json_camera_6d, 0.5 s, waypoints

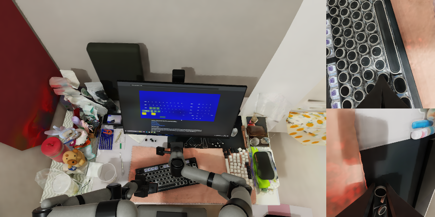R 76 213 1279, 4 -18 98, 2 -98 -18, 14. L -60 392 1150, 60 21 77, -4 97 -23, 0. Camera 1241, -2 -49 -87
{"right": {"position": [0.076, 0.213, 1.279], "rotation": [-0.999, -0.026, 0.037, 0.018, -0.983, -0.182], "gripper": 0.014}, "left": {"position": [-0.060, 0.392, 1.150], "rotation": [0.797, -0.109, -0.594, -0.038, 0.973, -0.230], "gripper": 0.000}}

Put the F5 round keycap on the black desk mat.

{"right": {"position": [0.071, 0.208, 1.276], "rotation": [-0.999, -0.024, 0.030, 0.019, -0.983, -0.181], "gripper": 0.029}, "left": {"position": [-0.062, 0.396, 1.152], "rotation": [0.803, -0.114, -0.585, -0.040, 0.969, -0.244], "gripper": 0.000}}
